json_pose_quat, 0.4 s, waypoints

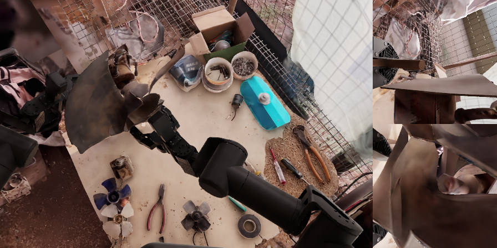R 479 209 119, 58 69 -43, 78 -63 3, 83. L 570 341 187, 82 -48 -30, -56 -78 -27, 12. Camera 141 17 920, 38 7 -92, 16 -99 -1
{"right": {"position": [0.479, 0.209, 0.119], "rotation": [0.219, -0.761, -0.370, -0.485], "gripper": 0.083}, "left": {"position": [0.570, 0.341, 0.187], "rotation": [0.072, 0.741, -0.321, 0.586], "gripper": 0.012}}

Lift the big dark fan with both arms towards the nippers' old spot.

{"right": {"position": [0.481, 0.212, 0.128], "rotation": [0.226, -0.754, -0.370, -0.494], "gripper": 0.043}, "left": {"position": [0.572, 0.343, 0.193], "rotation": [0.070, 0.734, -0.321, 0.594], "gripper": 0.000}}
